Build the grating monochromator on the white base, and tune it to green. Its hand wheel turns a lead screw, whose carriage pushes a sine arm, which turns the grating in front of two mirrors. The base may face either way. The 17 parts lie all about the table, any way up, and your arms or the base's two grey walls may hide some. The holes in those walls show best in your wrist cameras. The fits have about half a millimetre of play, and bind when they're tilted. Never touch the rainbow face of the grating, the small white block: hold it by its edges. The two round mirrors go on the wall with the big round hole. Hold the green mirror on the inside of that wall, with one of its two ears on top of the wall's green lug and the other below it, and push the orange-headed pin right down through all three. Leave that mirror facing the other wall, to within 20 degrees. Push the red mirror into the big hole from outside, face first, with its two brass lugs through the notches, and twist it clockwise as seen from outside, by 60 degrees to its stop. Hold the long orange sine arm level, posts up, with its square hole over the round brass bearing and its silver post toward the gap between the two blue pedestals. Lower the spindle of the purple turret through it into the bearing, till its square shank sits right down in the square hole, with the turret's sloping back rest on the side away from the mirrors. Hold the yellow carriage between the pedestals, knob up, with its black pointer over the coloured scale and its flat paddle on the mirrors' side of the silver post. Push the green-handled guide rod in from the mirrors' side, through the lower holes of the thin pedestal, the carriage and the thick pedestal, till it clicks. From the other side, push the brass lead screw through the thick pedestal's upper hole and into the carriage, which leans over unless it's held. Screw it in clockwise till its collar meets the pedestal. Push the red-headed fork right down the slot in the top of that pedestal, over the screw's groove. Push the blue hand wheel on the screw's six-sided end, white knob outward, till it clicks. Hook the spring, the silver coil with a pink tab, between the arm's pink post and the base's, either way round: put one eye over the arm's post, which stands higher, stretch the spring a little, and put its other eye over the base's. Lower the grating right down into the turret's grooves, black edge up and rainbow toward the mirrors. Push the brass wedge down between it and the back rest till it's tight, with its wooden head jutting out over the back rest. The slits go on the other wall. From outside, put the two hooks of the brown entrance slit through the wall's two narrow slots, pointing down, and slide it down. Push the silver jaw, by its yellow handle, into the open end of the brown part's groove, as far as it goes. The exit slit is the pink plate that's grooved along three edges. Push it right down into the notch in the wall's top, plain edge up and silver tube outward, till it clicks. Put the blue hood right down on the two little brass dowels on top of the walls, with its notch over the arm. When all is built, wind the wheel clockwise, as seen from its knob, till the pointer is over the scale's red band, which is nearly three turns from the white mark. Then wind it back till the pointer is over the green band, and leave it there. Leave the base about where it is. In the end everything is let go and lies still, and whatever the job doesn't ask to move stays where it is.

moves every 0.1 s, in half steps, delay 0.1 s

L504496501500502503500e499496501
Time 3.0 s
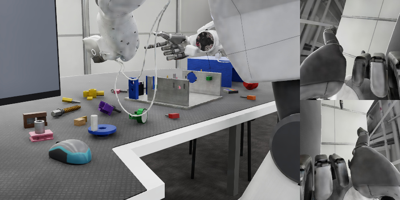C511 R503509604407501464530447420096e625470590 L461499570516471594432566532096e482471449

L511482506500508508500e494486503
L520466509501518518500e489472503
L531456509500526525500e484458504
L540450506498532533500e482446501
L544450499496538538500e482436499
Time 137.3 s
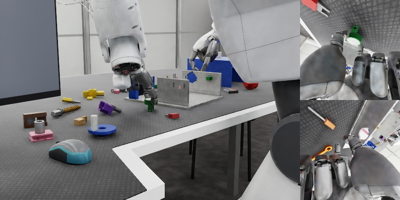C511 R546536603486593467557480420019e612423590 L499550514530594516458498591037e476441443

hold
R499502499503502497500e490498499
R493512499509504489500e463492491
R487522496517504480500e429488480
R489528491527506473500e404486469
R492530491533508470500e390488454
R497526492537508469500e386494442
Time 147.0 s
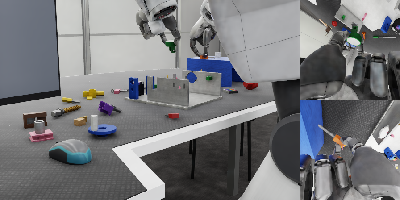C511 R550526612522597513541503409010e585405569 L517508543538584537432499573037e478428445

L506490525506490492490e503492528
L507488527506490492490
L506490525504488490490
L504492521503490492490
L504488521504490490490
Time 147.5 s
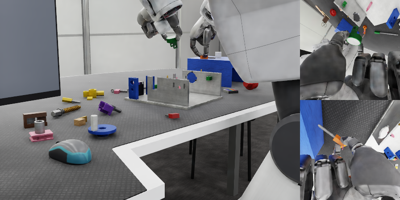C511 R550526612522597513541503409010e585405569 L519506550541579545425501566037e478428450

L504484521506490489490e504494518
L504484521506490489490e504490518
L504482521504490490490
L504484518503490492490
L503482517504490490490
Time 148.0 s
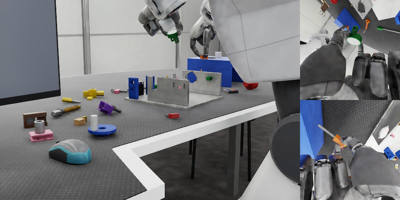C511 R550526612522597513541503409010e585405569 L520502555544573552419506559037e478428454

L503480517506492489490
L501478518504490487490
L503478520504490487490e501496510
L503482514504492490490e503492511
L504480516503492489490
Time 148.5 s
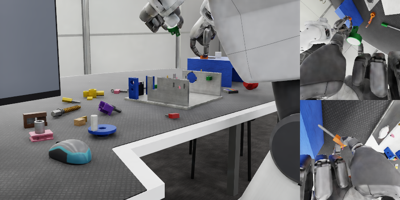C511 R550526612522597513541503409010e585405569 L521496560546566559415513551037e478430455

L504478518504490484490
L503480517504490484490
L503482514503490486490
L504480516504488482490
L504480518504488479490
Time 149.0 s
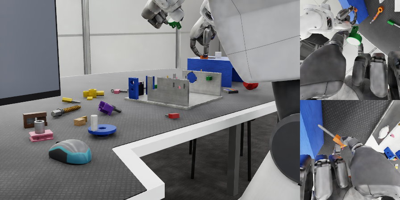C511 R550526612522597513541503409010e585405569 L522491565549557566414524544037e478432456

L504482518504488479490e500508508
L507484518504486473490e500514511
L510484521503486469490
L510492518502486467490
L511496517500486466490
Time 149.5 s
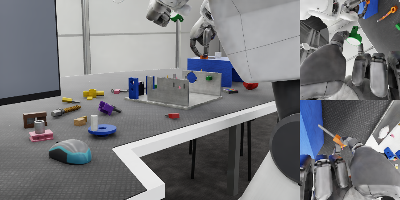C511 R550526612522597513541503409010e585405569 L524486570553542574417544534037e478438458

L513504516499486465490
L513508516499486465490
L514514511497486466490
L514518509496486465490
L516522507494488466490
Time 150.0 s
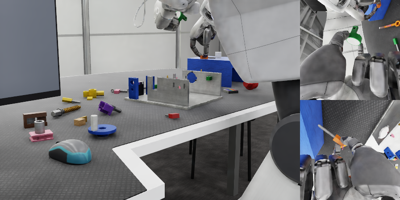C511 R550526612522597513541503409010e585405569 L527487574554526580432569523037e478450460

L514524506494490469490
L510516504497492480490
L510518501496492482490
L513522501493492479490
L514524500493494479490
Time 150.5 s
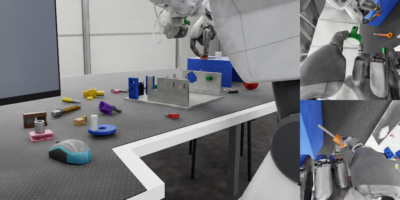C511 R550526612522597513541503409010e585405569 L530492575551517584449585514037e480461460

L514522500494494477490
L514524500493492479490
L514524497493492479490
L510516499496494487490
L510516499496496487490
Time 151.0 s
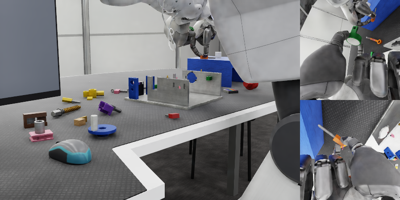C511 R550526612522597513541503409010e585405569 L533498575549513586465594506037e483468461

L513518496493494482490
L517524494490494479490
L511514497496496487490
L511512494494494486490
L517516492490492479490e501496507
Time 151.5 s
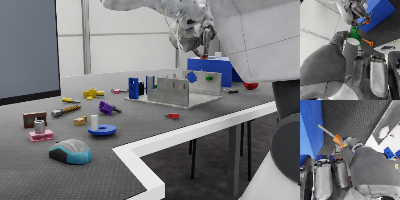C511 R550526612522597513541503409010e585405569 L536503574546511588480598499037e484470461

L518514493490494479490
L518512490489494480490
L520514486487494479490
L517510489490494482490
L516512487490494482490
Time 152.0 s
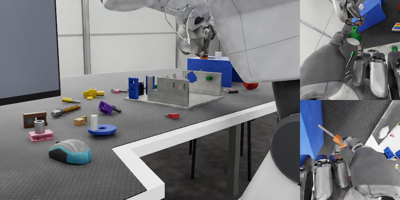C511 R550526612522597513541503409010e585405569 L540507571543511590500599487037e484470462

L517514486490496482490
L517516483489496480490
L513512487492496486490e496488504
L509514489493496490490e493480507
L509514489493496487490
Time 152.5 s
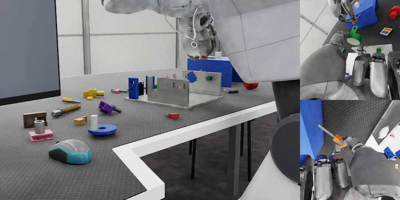C511 R550526612522597513541503409010e585405569 L544511567541513590516596479037e484471461

L513520484492496486490
L511520483492496486490e496490501
L509514489493498490490e491476508
L501512493496498493490
L503520489494498491490
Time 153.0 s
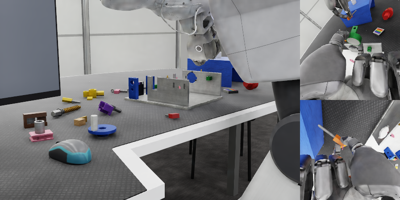C511 R550526612522597513541503409010e585405569 L546515564540515591527592473037e483469462

L501526484493498490490e494482503
L503524486494498491490e493476507
L500520489496498493490
L503524486494498491490
L501520487494498491490
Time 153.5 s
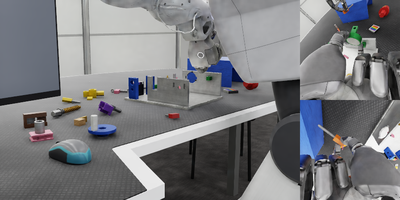C511 R550526612522597513541503409010e585405569 L546521561539517590535588469037e483467462

L499520490496498493490e496484507
L496524490e496480510
L494522494497500497490
L496522493
L496520493497500497490
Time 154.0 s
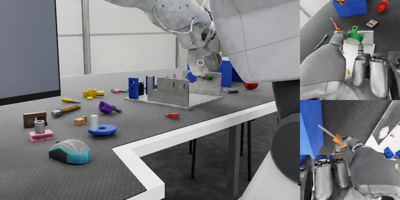C511 R550526612522597513541503409010e585405569 L546527558539518590539585466037e482465462

L497520492
L496516493500498497490
L497514494499498496490
L497514494e500492506
L497512494e499492507
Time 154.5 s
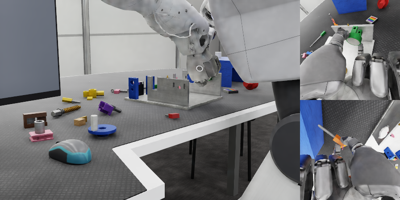C511 R550526612522597513541503409010e585405569 L545532556539519590542584465037e482466461

L499508499
L500508500
L501508501499500499490
L501508501
L501508501
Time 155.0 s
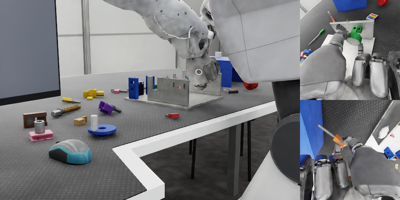C511 R550526612522597513541503409010e585405569 L544534556539519590542583464037e482466462

L501508501
L501508501
L501508501
L501508501
L501506501
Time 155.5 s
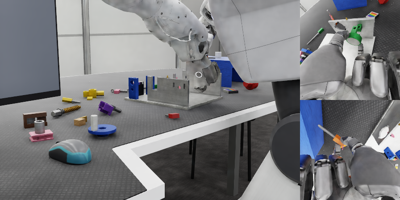C511 R550526612522597513541503409010e585405569 L544537556539519590542583464037e483467462

L501506501
L501508501
L501508501
L501506501
L501504501
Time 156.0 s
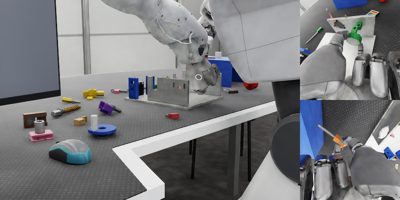C511 R550526612522597513541503409010e585405569 L544538556539519590542583464037e483468463

hold
hold
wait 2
R500498489496502510493
R500496477491502517493
R499494479491502517493
